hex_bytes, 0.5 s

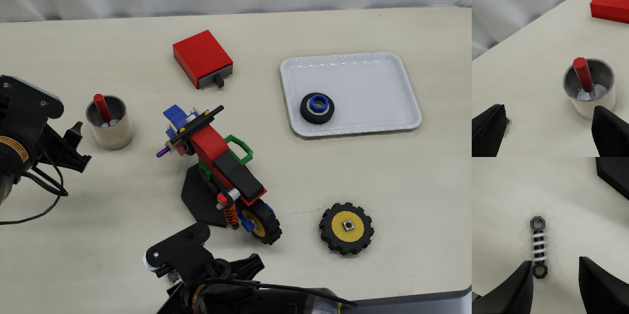R -32 642 138, -22 91 34, 85 1 53, 34. L -253 570 368, 6 58 81, 87 37 -33, 70. Camera 737, 3 88 47, 100 -4 0

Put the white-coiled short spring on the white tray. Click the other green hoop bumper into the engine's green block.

75177C9987D8811820A686485938A38325977C74B9
